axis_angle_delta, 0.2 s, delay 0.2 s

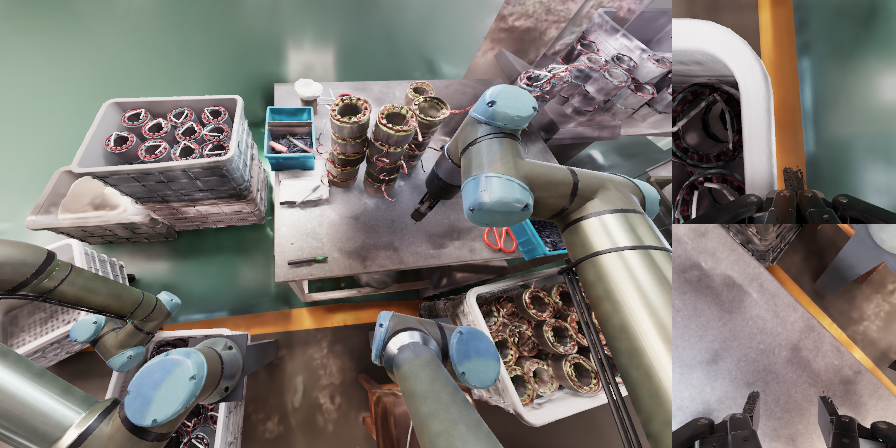R 341 -266 984, 0 -1 -100, -71 70 -1, 48. L 126 680 440, 1 0 -100, 100 -4 1, 0. Camera 73 7 1496, 42 -8 -90, -7 -100 5

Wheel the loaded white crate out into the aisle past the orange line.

right position: 0.0 0.0 0.0; gripper: 4.9
left position: -2.0 0.4 -0.2; rotation: -0.10 0.37 0.92 1.7
